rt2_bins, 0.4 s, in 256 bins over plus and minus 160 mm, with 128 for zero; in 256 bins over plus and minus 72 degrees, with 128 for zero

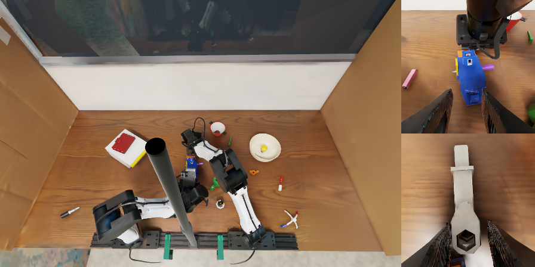R 459 -4 18, 45 0 -89, 2 -100 2, 43. L 267 23 103, 88 -1 -47, 0 -100 0, 31. Camera -91 -44 1017, 55 2 -83, 1 -100 -1

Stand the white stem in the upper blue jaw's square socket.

0 128 128 128 128 128 128 141 128 128 128 128 128 128 172
